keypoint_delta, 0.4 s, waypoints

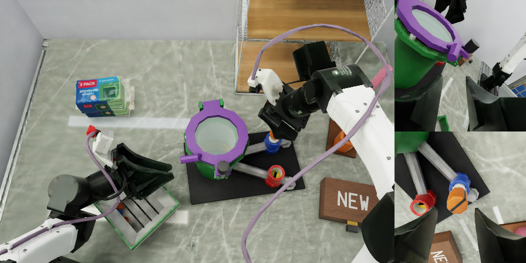R 180 720 358, -40 89 20, 46 1 89, 52. L -89 676 229, 91 -13 41, 24 -65 -73, 31. Camera 869, -3 90 43, 100 3 0

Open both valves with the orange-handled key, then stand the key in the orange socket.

R498521504495499507502495513 L500501500501497496499502503
